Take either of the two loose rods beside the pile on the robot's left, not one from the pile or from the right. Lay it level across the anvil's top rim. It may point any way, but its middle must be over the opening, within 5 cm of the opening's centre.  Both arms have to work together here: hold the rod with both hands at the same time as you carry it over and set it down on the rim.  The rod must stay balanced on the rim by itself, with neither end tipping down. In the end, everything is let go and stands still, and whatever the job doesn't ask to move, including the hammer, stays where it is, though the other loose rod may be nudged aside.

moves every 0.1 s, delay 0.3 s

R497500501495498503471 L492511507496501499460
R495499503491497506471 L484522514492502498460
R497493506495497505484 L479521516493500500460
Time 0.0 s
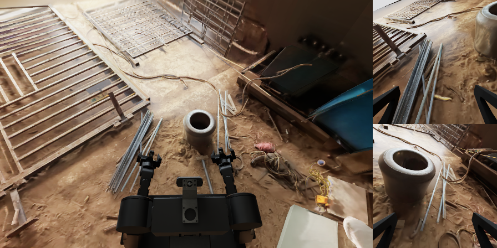C555 R559786404498532595594468512099e583784286 L444791399497538593596528492099e426785280

R499488509495497505500 L473522517493499500470
R499491507492497506500 L477528516491501498486
R501488508496498504500 L477524515492500499500
R500489507495498505500 L475525515493499499500
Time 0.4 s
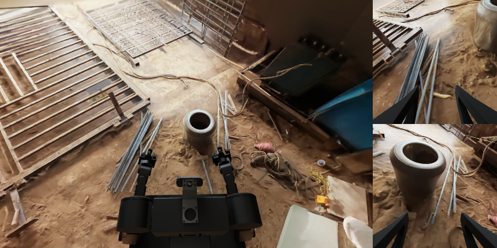C555 R555790403490545589595478521069e583784288 L441796403502545589596524486043e423784285

R499493505491497507500 L479529515492500498500
R501491508495498504500 L480526512493500499500
R503491509495498504500 L480526511494499499500
R499497506491497506500 L482532511493500498500
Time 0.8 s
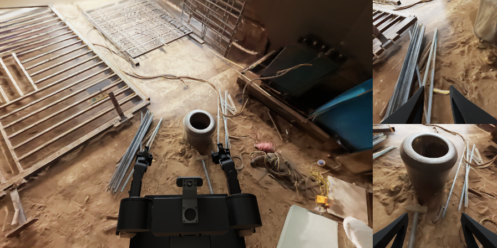C555 R552789404481556581595491529070e584784293 L435806408506554584596520481033e418782291

R503497508494499504500 L484528510493500499500
R502496508493498505500 L484530507494499500500
R500499506490497506500 L488534506495500499500
R503496509493499504500 L491534504494500499500
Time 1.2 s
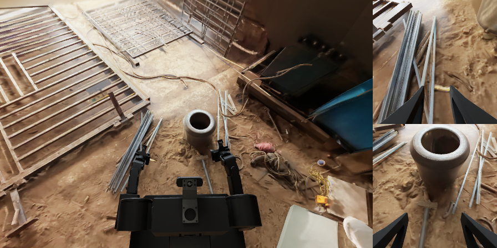C555 R549787405472562573594502534070e585783299 L430816413508561579596516478033e416781297

R502496508493499505500 L491535503494500499500
R500498506492498506500 L492534503495501499500
R501498508493498505500 L492534502495500500500
R503497507496500503500 L493523500496500501500
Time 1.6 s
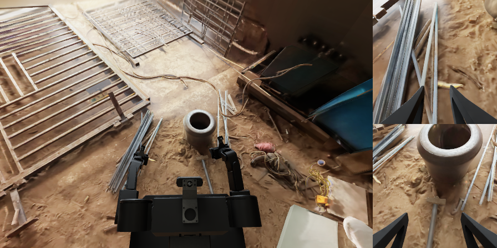C555 R547787405464569563592514538070e585782304 L427827415509564576596513477033e415779303

R504498506497500502500 L495519499496500500500
R503499504496499502500e512493509 L496517502
R503498506497500502500e514492510 L495517502
R503498505498499500500 L497516500497500500500
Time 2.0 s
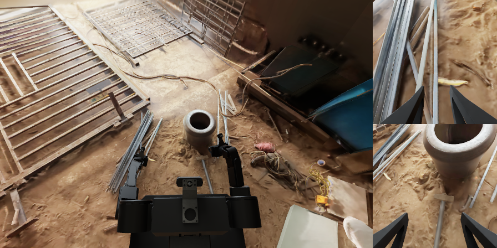C555 R545787406457572555589523539070e585781309 L425836416510568573596511476033e415778308

R498499503497499502500 L499514499
R498500503497499502500 L499511501
R498498504498499502500e511493508 L499510501
R499498504e514491508 L499510500498500500500
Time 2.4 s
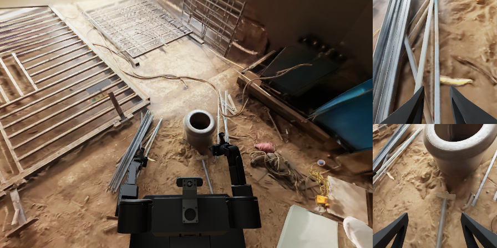C555 R546787407455573551588528538070e589779311 L424841417511569572596511475033e415777311

R502499503498498499500 L499510500
R502499503 L500507501
R501499504 L501505500
R501499503e506496503 L502503500
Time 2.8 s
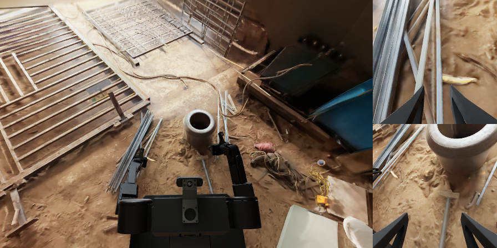C555 R545787407452574548587532538070e591778312 L422844417510569571596511475033e415777313

R501499502e506496503 L502502501
R502498503 L502503500
R502497503 L502502501
R501497503 L502502501
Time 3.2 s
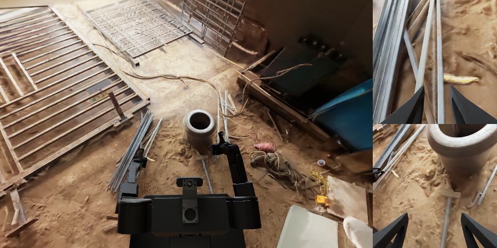C555 R545788407451574547586533538070e592777313 L422845417510570571596511476033e415776314

R501497503 L502501501
R501497503 L502501501
R501497503 L502501501
R501498502 L502501501
L502501501
L502502500
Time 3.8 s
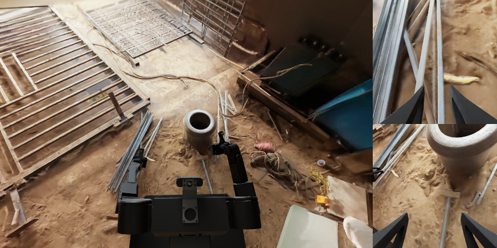C555 R545787407452574547586532539070e593777314 L422846417510570571596511476033e415776314

L502501500
L502501500
L502501500
L503509499
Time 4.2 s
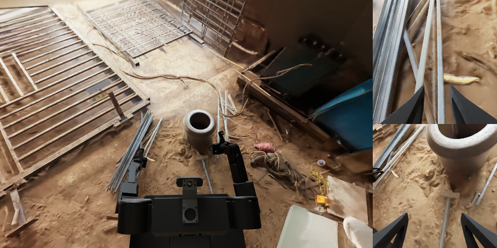C555 R545787408452574547586532539070e593776314 L422846417510570571596511475033e415776314

L503516497500501499500
L503516496
L501516496
L502513499
L503512499
L503509498
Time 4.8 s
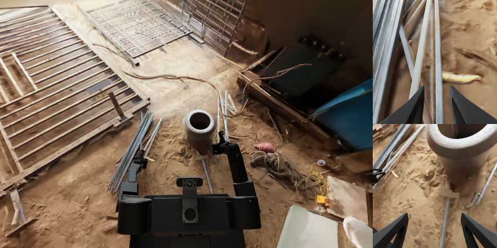C555 R545787408452574547586532539070e593776314 L422850416511569571596511475033e415776316

L502509498
L501509499
L503509500
L503510499
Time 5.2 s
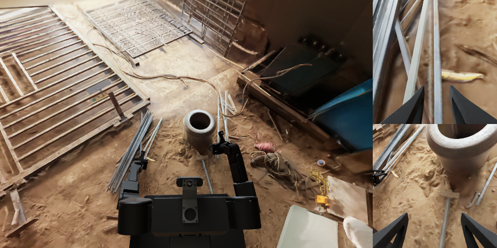C555 R545787408452574547586532539070e593776314 L422853416511570571596510474033e416775319

L503508498
L502505498499500500466
L502502499500500500466
L502501500500500500481
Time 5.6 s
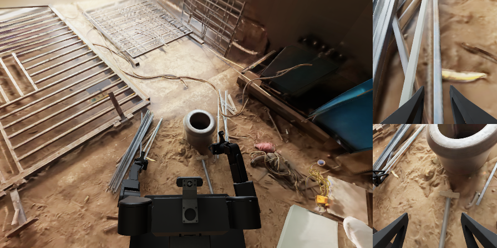C555 R545787408452574547586532539070e593776314 L422856417511569571596510474033e417774321

L502502500500500500490
L502501500500500500489
L502501500499500499489
L503501500
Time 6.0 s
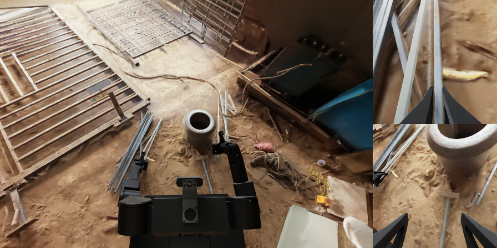C555 R545787408452574547586532539070e593776314 L422856416511570571596511475011e417774322

L502501500
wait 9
R497501499499500501500 L504491499501501500490
R494502498497499502500 L506482499502502500490
R489503497495498503500 L507471499505503498490
R486503497494498504500e505495508 L504461502507503497490
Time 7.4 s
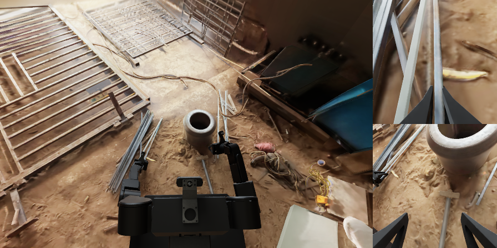C555 R545787408452574547586532539070e593776314 L422856416511570570596510474010e417774321

R480503496492497506500e506493511 L499449511511502497490
R480505494491495505500 L492440519513501496490
R481505495490496506500 L490434524515499495490
R477507494490496507500 L492433524515498495490
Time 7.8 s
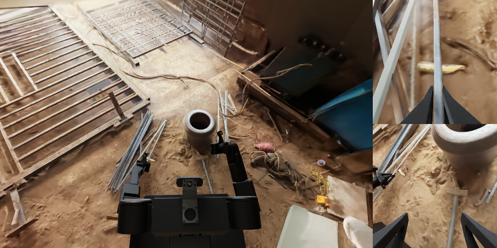C555 R541788406446574540583540537070e593776316 L429853411517572567595505470010e417777313

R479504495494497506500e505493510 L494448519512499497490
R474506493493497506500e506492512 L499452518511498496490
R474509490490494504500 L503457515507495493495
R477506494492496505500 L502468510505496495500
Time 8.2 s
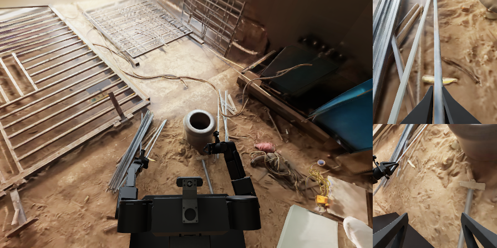C555 R533789404438574527577553536070e592774320 L429838414521564574596501472008e415778308

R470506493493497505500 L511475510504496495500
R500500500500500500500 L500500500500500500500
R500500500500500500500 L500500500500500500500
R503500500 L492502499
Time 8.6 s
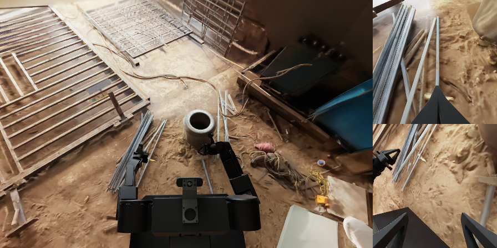C555 R525792401433572515572561533070e592773324 L430826420522557579597495477000e416779307

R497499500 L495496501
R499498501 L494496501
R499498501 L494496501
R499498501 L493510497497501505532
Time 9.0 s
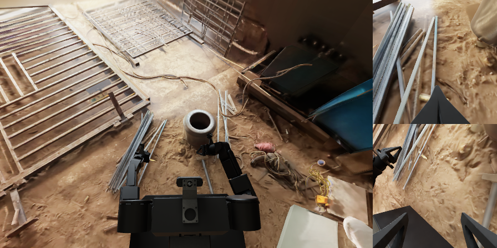C555 R525793400433573513572561532070e591773324 L432826420522558579597494477000e418780307

R498498501 L491525493493502508532
R498499500 L492533491491502509523
R498499500 L492532491492502509500
R498499500 L493524494494502507500
R498499500 L494518496495501506500
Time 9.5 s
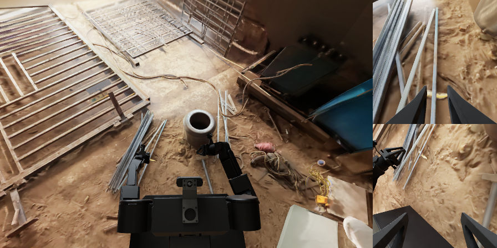C555 R525793400433573513572561532070e591773324 L431832419520563575597497476029e418779309

R498499500 L493514497496501505500
L494512497497501504500
L493510497497501505500
L494507498498501504500
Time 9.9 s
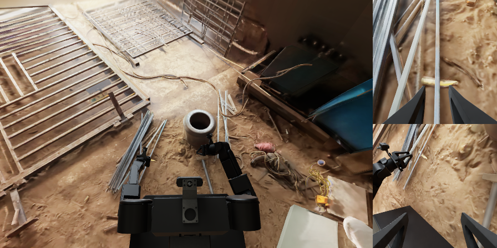C555 R525793400432573513572561532070e591773324 L430842416516571569597503475030e418778311

L495505499499501503500
L494505499498501503500
L495506499498501503500
L495505500499501503500
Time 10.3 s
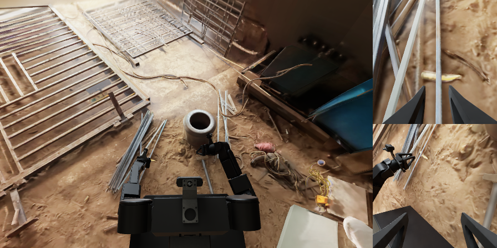C555 R524793400432572513572562532070e591773324 L429847415513575565596506473030e418778313

L496503500
L496500500
L497498501
L497497501
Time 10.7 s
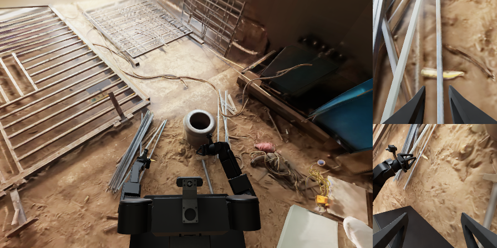C555 R524793400432572513572562532070e591773324 L429849414512577563596507473030e418777315

L497497501
L497497502
L497497502
L497497501
L497497501
L497497501
L497497501
L497497501
L497498501
L498499500
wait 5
L501502500
L502505499
L501506498
L500508497
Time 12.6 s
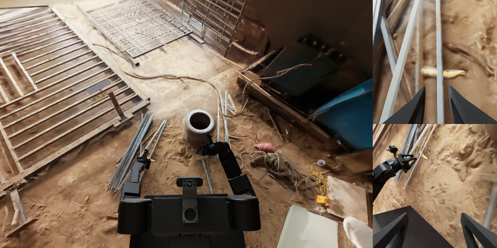C555 R524793400432572513572562532070e591773324 L429850414512577563596508472031e418777315

L500510497
L501508497
L502504499
L503502501
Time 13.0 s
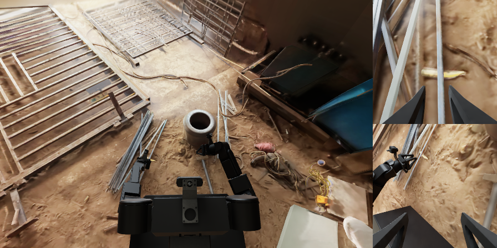C555 R524793400432572513572562532070e591773324 L428851414512576564596509472031e418777315

L503502501
L503502501
L502502501
L502502501
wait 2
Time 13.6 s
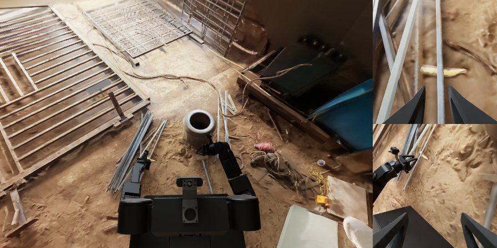C555 R524793400432572513572562532070e591773324 L428852413511577563596509472031e418777315

L501507500
L501512500
L501515498
L500513497
L499510497
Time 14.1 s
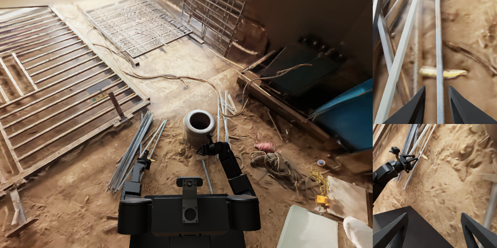C555 R524793400432572513572562532070e591773324 L429853414512576564596509472031e418777317

L499509499
L500509499
L500509499
L500510498
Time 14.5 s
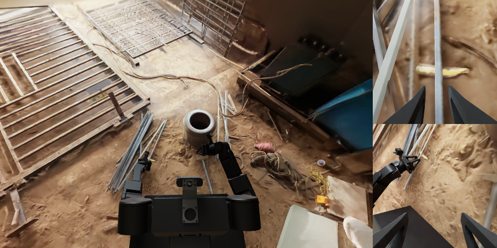C555 R524793400432572513572562532070e591773324 L429857414512576564596509472031e419776320

L500507498499500500469
L500504498498500500469
L500501499499500499483
L500501500500500500490
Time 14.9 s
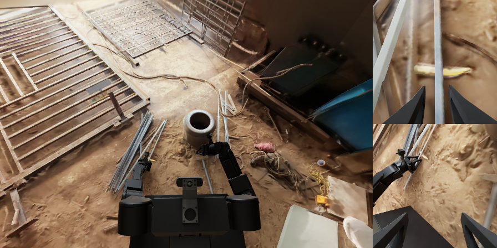C555 R524793400432572513572562532070e591773324 L429860414512576564596509472023e420775322

L499501499500500500490
L500501499499500500490
hold
hold
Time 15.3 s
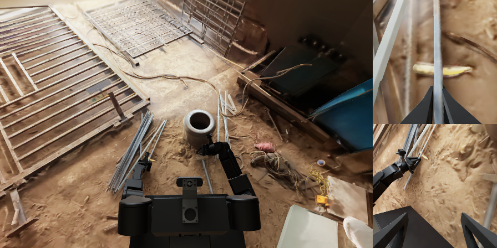C555 R524793400432572513572562532070e591773324 L429860414512577563596508472010e420775322

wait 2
R499500499 L500494500501500499490
R498501499 L500487501502500498490
R496500499499500501500e511491506 L499481502504500497490
R496500499e515488508 L500477504506500497490
R500503497500497497500 L495472510507499498490
R500500499 L493467515508499498490
R496500498499499500500 L493462519510499497490
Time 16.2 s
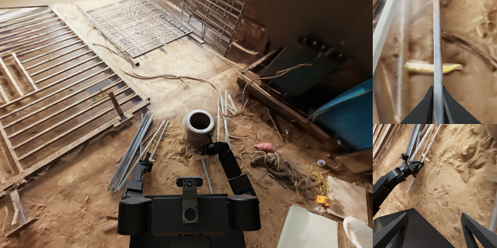C555 R523793400430571513571564530070e592773325 L432860411515578561595505470010e420776320

R495500498e510490508 L495460519511499496490
R494500498499498501500e512488509 L495460518511499496490
R499501498500497498500 L494461516511499497490
R497501498499499500500 L494459515511499497490
